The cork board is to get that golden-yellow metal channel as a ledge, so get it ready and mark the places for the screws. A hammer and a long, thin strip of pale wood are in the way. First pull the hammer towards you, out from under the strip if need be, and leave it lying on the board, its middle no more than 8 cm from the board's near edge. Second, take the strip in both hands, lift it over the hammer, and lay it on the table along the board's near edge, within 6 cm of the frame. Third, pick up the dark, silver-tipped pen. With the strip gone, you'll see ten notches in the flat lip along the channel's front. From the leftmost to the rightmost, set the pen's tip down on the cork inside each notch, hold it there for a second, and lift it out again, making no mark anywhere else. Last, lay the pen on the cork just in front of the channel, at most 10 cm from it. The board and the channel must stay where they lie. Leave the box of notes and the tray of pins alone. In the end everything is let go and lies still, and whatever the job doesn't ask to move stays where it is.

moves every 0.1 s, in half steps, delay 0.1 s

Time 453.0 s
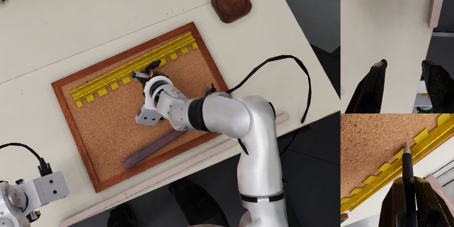C578 R483696319462572558412452501012e529630278 L429686243495600497546500411040e427632201

R491510496
R499512493
R502514490
R501514487e509512504
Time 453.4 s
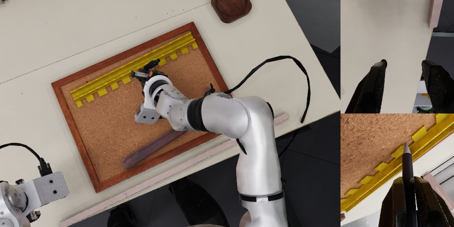C578 R483696320460570560413451499012e528631279 L429686243495600497546500411040e427632201

R500512489e507510503
R500512489
R502512490
R501512487
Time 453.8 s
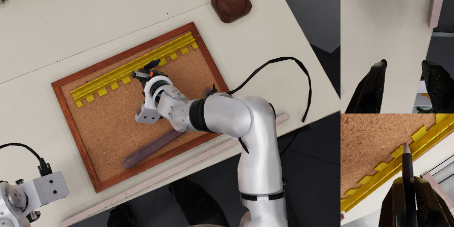C578 R483696320459568560413450498012e529632279 L429686243495600497546500411040e427632201

R501512487
R501512487
R502512490
R502512490
R500512489
R501512487
R501512487
R498500490
R492488492
R497478492
R499470493
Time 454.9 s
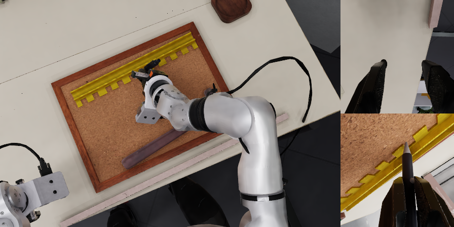C578 R483696319461571559412452499012e530632279 L429686243495600497546500411040e427632201

R508472501
R516472513503498508490
R518482519503498508490
R509486521506496507490
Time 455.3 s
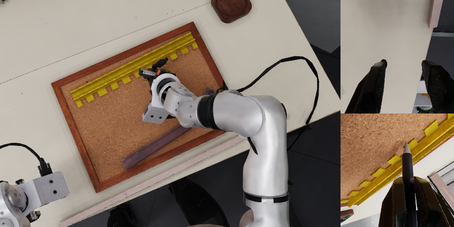C578 R488695320463573557412453503012e533629279 L429686243495600497546500411040e427632201

R498490514507494505490
R495494513507496505490
R489496511504498506490
R488496508504498506490e506514502
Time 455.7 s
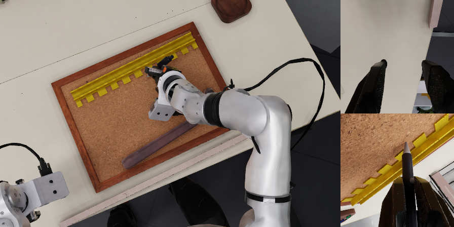C578 R491696321462573557412453501012e535630279 L429686243495600497546500411040e427632201

R488500503e506514502
R488506497
R493508497
R497512492
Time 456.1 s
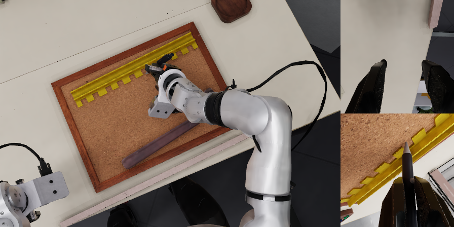C578 R490696323460570559413451500012e536632279 L429686243495600497546500411040e427632201

R499514491
R500514489
R500514489
R500512489
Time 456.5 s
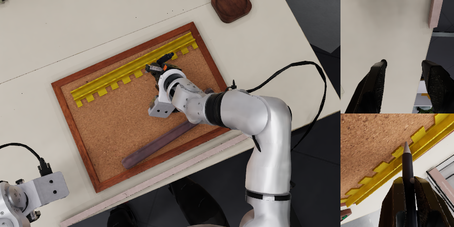C578 R490696324459568560414450499012e536632279 L429686243495600497546500411040e427632201

R500512489
R498512488
R499514487
R501512487
R500512489
R500512489
R500512489
R500512489
R500512489
R500512489
R496500490
R490488492
R495480491
R498470495
R507472503
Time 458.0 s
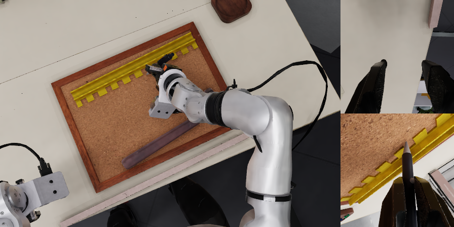C578 R491696323461571559412452500012e536631279 L429686243495600497546500411040e427632201

R513472514502498505490
R516482520504498506490
R508486523506496507490
R498486521506496507490
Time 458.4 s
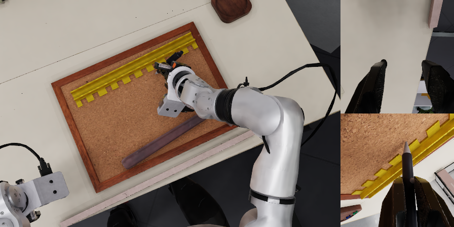C578 R496696324463574557412453503012e540630279 L429686243495600497546500411040e427632201

R494492515507496505490
R489496511507496505490e506514502
R488496508507498505490e506512502
R488498503
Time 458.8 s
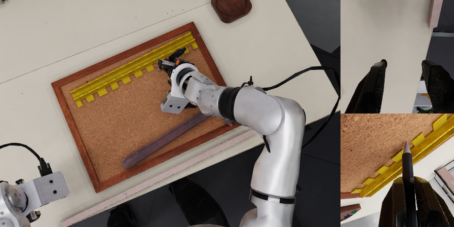C578 R497696326461572558412452501012e541631279 L429686243495600497546500411040e427632201

R489504500
R493510497
R496514494
R499514491
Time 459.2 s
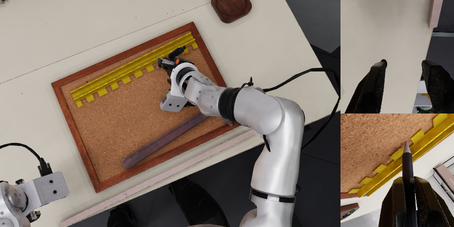C578 R497696327460569560413451500012e541633279 L429686243495600497546500411040e427632201

R500514489
R498514488494498500490
R500514489494498498490
R500514489494498498490
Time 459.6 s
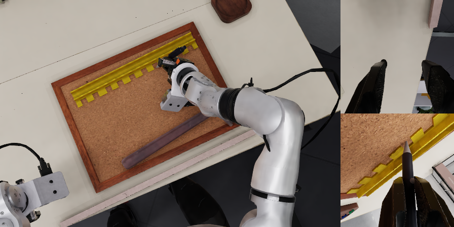C578 R497696327459568561414450499012e541633279 L429686243495600497546500411040e427632201

R500512489
R498512488494498498490
R498512488494498498490
R498512488
R498512488
R498512488
R498512488
R500512489
R495500491
R490488492
R495480491
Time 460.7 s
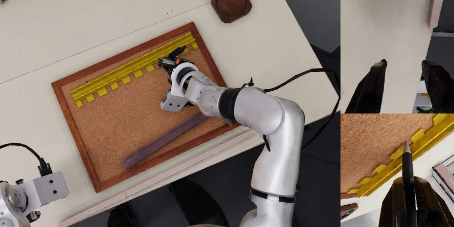C578 R497696327460569560413451499012e541633279 L429686243495600497546500411040e427632201

R498472495
R508472506
R518470519503498508490
R508474516503498508490
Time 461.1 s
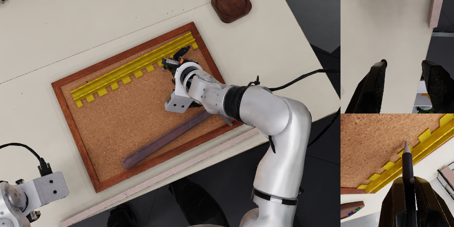C578 R501696326463574557411454502012e543631278 L429686243495600497546500411040e427632201

R504480521506496507490
R501486522506496507490
R503486525508496508490
R497492518507498505490
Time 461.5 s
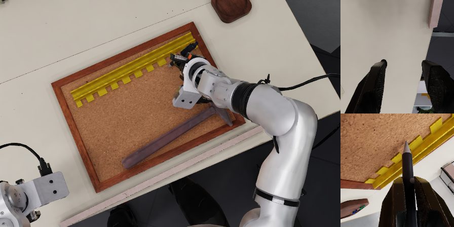C578 R504696328462573556412453502012e545631278 L429686243495600497546500411040e427632201

R490496513507498505490
R489494511505498504490
R490500504
R488504502
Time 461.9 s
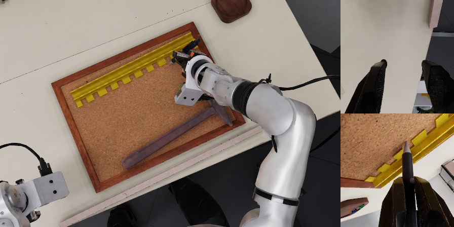C578 R505696330461572558412452501012e545632278 L429686243495600497546500411040e427632201

R492508499
R496512494e506516500
R499514491e509514499
R499514491
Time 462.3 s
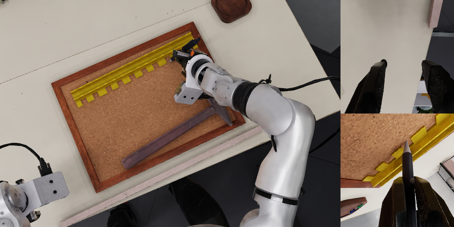C578 R505696331459569559413450499012e545633278 L429686243495600497546500411040e427632201

R498512490
R498512490
R498512490
R498512490
R498512490
R499512491
R498512490
R498512490
R498512490
R498512490
R498512490
R495500491
R490488493
